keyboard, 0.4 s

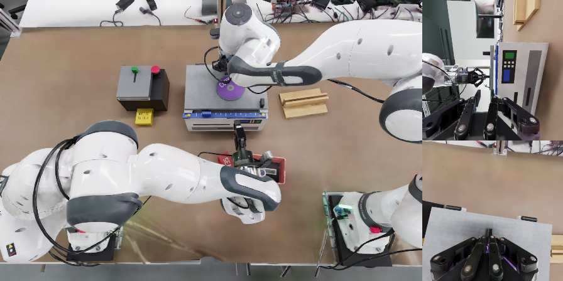R 49 761 563, -4 98 21, 99 1 14, 2. L 80 765 322, -11 1 99, 0 100 -1, 26. Camera 938, -2 95 32, 100 2 0

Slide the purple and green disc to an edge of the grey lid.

R> d3 s22 L> x1
